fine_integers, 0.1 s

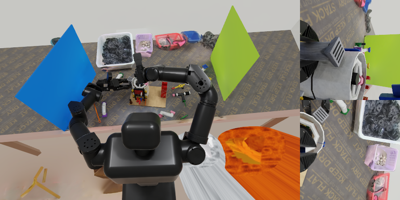R 561 5 265, 65 1 -76, 16 -98 12, 10. L 603 110 87, 22 -94 -26, -97 -23 1, 34. Camera -167 -34 1178, 49 0 -87, -3 -100 -1
56112,518,26473,28815,2880,10699,963,60278,11016,8731,15990,-12518,12111,3441

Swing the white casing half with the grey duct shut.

59413,771,25907,28724,1379,11391,0,60341,10789,8728,15993,-12488,12110,0
